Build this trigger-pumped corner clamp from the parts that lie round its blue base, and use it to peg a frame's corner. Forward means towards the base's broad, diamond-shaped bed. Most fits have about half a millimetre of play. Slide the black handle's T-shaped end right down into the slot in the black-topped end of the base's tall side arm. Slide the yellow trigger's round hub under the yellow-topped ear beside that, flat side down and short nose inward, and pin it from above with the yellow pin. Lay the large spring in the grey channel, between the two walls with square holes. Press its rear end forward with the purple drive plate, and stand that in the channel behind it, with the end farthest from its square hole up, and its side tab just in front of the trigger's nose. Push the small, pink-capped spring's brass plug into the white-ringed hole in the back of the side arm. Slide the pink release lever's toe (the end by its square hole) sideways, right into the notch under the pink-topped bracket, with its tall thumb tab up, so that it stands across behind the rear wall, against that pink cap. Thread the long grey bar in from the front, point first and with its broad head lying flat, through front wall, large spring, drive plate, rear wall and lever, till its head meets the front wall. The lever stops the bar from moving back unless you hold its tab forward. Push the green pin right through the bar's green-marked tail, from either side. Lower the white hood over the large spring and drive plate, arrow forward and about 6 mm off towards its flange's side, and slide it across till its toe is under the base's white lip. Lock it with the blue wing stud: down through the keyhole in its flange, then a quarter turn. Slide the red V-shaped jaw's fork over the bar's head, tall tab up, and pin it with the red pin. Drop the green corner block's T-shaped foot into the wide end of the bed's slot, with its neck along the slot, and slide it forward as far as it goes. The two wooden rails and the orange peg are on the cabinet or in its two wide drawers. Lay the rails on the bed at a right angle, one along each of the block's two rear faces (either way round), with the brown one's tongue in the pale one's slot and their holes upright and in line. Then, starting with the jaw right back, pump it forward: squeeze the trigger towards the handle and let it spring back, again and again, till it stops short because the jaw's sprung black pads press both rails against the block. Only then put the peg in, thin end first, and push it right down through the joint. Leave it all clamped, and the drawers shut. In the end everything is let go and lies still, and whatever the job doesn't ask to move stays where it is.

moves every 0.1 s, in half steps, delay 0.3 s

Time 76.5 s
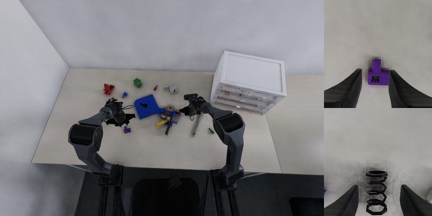C562 R541750368500597523600499508047 L437742345500600500596500527030

R494496508
R496498504
hold
hold
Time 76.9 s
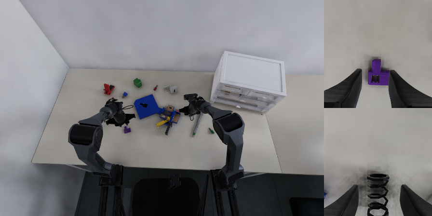C562 R541751369499597525600499508047 L437742345500600500596500527030

hold
R500500498498500500464
R500500496498500500464
R500500496498500500478
